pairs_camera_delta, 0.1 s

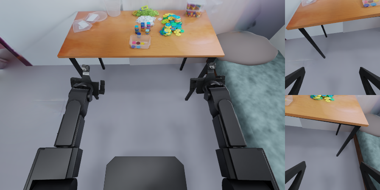R 300 -79 633, 10 -47 88, 99 -7 -15, 99. L -258 -68 644, -11 -43 90, 98 8 16, 99. Base. Camera 635, 0 -50 -87

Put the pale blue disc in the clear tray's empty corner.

R: position x=+0 y=+0 z=+0 | L: rotation rx=-0.1 ry=+0.0 rz=+0.0 | base forward=+10 left=-1 turn_left=+0.0
